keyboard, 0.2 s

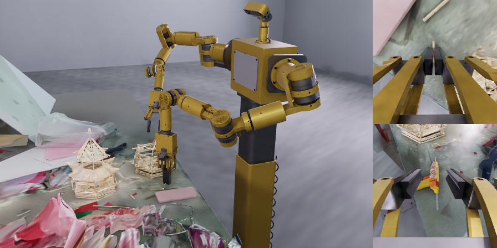R -173 780 2038, -7 74 -67, -99 0 10, 47. L -85 854 1612, 0 100 0, -88 0 47, 3. Camera 869, 0 34 94, 100 0 0

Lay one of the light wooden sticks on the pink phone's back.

L> r4 x3
